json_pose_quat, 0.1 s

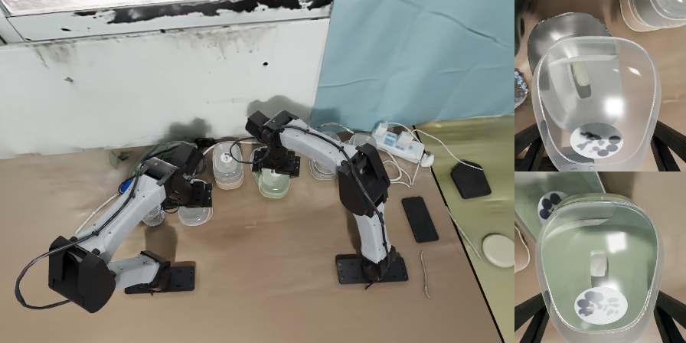R 294 -44 100, -1 0 -100, -18 -98 0, 92. L 196 205 131, 13 -8 -99, -1 -100 7, 93. Camera -151 24 973, 46 -1 -89, -4 -100 -1
{"right": {"position": [0.294, -0.044, 0.100], "rotation": [0.002, 0.996, -0.090, -0.007], "gripper": 0.092}, "left": {"position": [0.196, 0.205, 0.131], "rotation": [0.038, 0.997, -0.004, 0.067], "gripper": 0.093}}

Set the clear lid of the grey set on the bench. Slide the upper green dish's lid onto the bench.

{"right": {"position": [0.223, -0.075, 0.113], "rotation": [-0.003, 0.991, 0.137, 0.002], "gripper": 0.087}, "left": {"position": [0.137, 0.193, 0.120], "rotation": [0.026, 0.977, -0.207, 0.050], "gripper": 0.088}}
